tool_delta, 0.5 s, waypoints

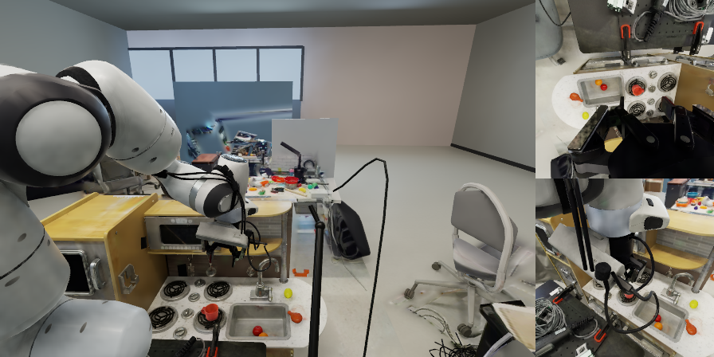R -140 491 700, -17 98 12, -98 -18 7, 65. Camera 884, 0 30 95, 100 0 0

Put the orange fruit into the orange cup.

R449390710513508498499
